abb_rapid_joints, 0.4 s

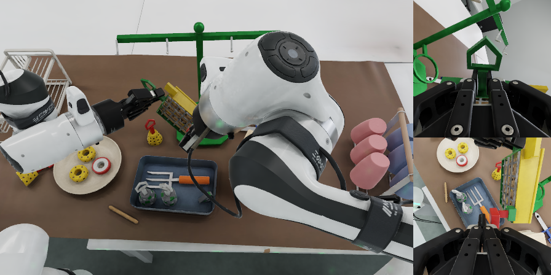R joints 55 -22 0 -125 1 130 -2, 301 45 346, 24 38 -89, 85 -53 0, 0. L joints -96 -73 70 -150 137 166 -142, 438 138 323, 64 -75 -16, -19 -36 91, 13. Camera -14 -2 856, 52 2 -85, 3 -100 0
T_ROB_R: MoveAbsJ [55.5,-22.5,0.0,-125.3,0.7,129.8,-1.7], vmax, fine, tool0;
T_ROB_R: g_MoveTo 0.0;
T_ROB_L: MoveAbsJ [-95.8,-73.3,69.5,-149.9,136.8,165.6,-141.7], vmax, fine, tool0;
T_ROB_L: g_MoveTo 13.3;

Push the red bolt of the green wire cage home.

T_ROB_R: MoveAbsJ [55.7,-22.3,-2.6,-125.6,1.8,131.4,-5.7], vmax, fine, tool0;
T_ROB_L: MoveAbsJ [-95.8,-73.3,69.5,-149.9,136.8,165.5,-141.7], vmax, fine, tool0;
T_ROB_L: g_MoveTo 0.5;
